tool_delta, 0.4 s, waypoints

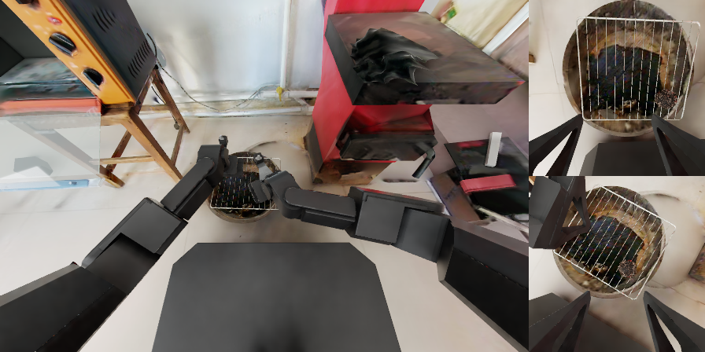R -5 527 263, -24 88 41, 88 2 48, 69. L -141 544 331, 4 97 23, 100 -4 -1, 88. Base. Camera 808, 0 86 50, 100 0 0

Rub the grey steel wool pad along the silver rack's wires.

R500499499500500500501 L497498501501500500501
